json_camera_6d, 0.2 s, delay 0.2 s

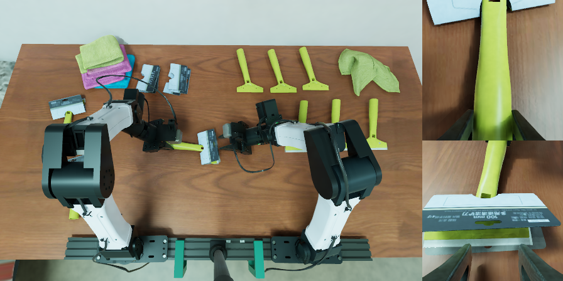R 40 8 810, -86 19 47, -6 -96 29, 37. L -136 12 808, 55 34 77, -7 93 -36, 27. Camera 794, 1 -34 -94
{"right": {"position": [0.040, 0.008, 0.810], "rotation": [-0.508, -0.220, -0.832, -0.056, -0.956, 0.287], "gripper": 0.037}, "left": {"position": [-0.136, 0.012, 0.808], "rotation": [0.833, -0.142, -0.534, -0.072, 0.931, -0.359], "gripper": 0.027}}

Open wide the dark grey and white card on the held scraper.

{"right": {"position": [-0.003, 0.016, 0.799], "rotation": [-0.532, -0.285, -0.797, -0.035, -0.934, 0.357], "gripper": 0.037}, "left": {"position": [-0.139, 0.012, 0.810], "rotation": [0.852, -0.132, -0.506, -0.071, 0.930, -0.361], "gripper": 0.000}}
